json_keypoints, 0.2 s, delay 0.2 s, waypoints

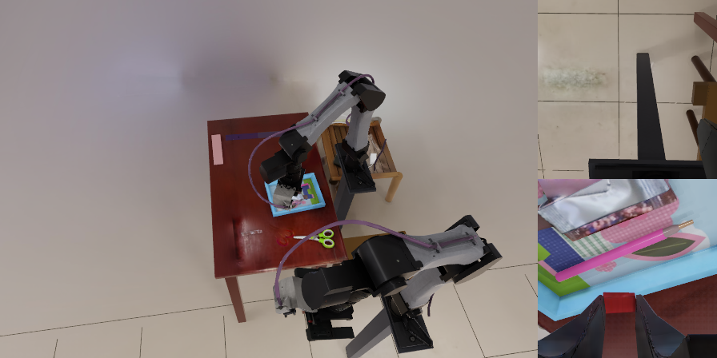R 244 -178 65, -1 -2 -100, 92 -39 0, 16. L 276 310 297, 43 3 -90, 1 -100 -2, 86. Camera 411 487 1076, -7 -56 -82, -99 13 0
{"right": {"points": [245.1, -176.3, 185.4, 227.2, -171.1, 65.5, 260.5, -185.1, 65.4]}, "left": {"points": [224.3, 306.9, 404.8, 277.0, 256.8, 295.6, 275.9, 363.1, 298.0]}}

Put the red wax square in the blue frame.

{"right": {"points": [200.8, -168.0, 161.4, 185.2, -159.7, 41.5, 212.6, -179.2, 41.3]}, "left": {"points": [223.9, 306.3, 404.3, 276.8, 256.1, 295.1, 275.4, 362.8, 297.5]}}
